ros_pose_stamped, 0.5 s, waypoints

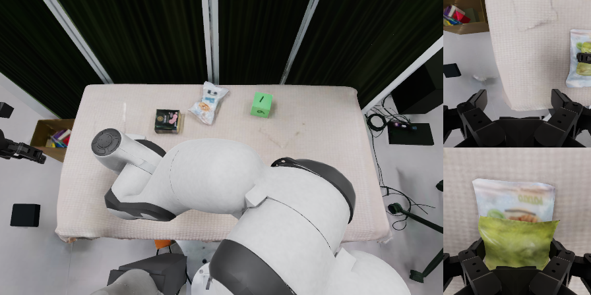R 362 287 38, -1 5 -100, -2 -100 -5, 78. L 336 523 267, 1 1 -100, -4 -100 -1, 85. Camera 192 1 853, 35 3 -94, 9 -100 0
right_pose: {position: {x: 0.3622, y: 0.2872, z: 0.0384}, orientation: {x: -1.000, y: 0.009, z: 0.003, w: 0.023}}
right_gripper: {position: 0.0785}
left_pose: {position: {x: 0.3358, y: 0.5225, z: 0.2667}, orientation: {x: -1.000, y: 0.020, z: -0.003, w: 0.004}}
left_gripper: {position: 0.0849}

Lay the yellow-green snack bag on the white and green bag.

right_pose: {position: {x: 0.3623, y: 0.2862, z: 0.0383}, orientation: {x: -1.000, y: 0.008, z: 0.004, w: 0.023}}
right_gripper: {position: 0.0846}
